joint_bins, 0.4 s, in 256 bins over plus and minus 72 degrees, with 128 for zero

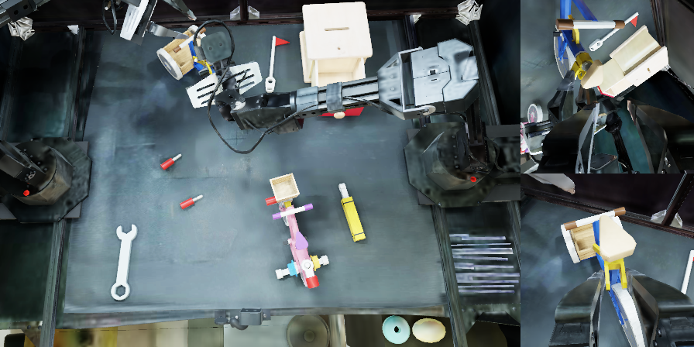R joints -5 28 -4 -68 56 102, 203 66 142, 80 32 -51, 37 -93 -1, 21. L joints 48 -6 17 -35 52 -81, 243 107 231, 4 -66 -75, 80 -43 43, 30. Camera -290 -27 914, 30 0 -95, -3 -100 -1

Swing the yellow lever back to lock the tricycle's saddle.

128 128 128 128 128 128 0 114 110 167 117 74 134 130
